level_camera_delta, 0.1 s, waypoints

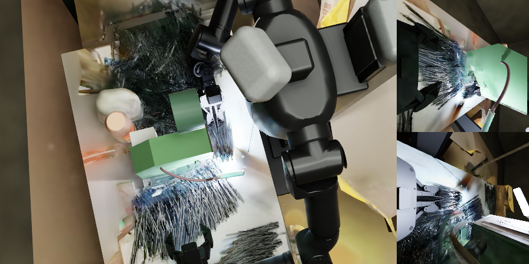R 67 1711 304, 18 67 -72, -97 0 -25, 3. L -43 1631 -38, -21 67 72, 96 1 28, 92. Camera 1739, 0 99 17, 100 0 0

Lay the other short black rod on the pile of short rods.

R498503500500500500513 L500500501500500499499
